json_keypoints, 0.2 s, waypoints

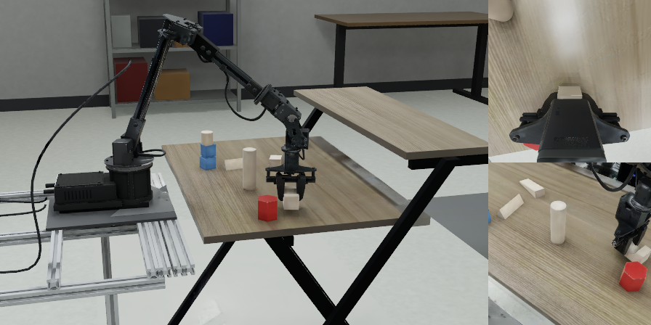R 318 -96 31, 0 0 -100, 98 -20 0, 30. Camera -15 -1299 494, 18 93 -30, 98 -19 0
{"arm": {"points": [318.2, -96.0, 150.9, 293.7, -90.8, 30.9, 342.4, -100.6, 30.9]}}

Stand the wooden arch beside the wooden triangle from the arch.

{"arm": {"points": [325.4, -64.0, 165.0, 316.6, -61.3, 44.9, 335.9, -66.7, 45.0]}}
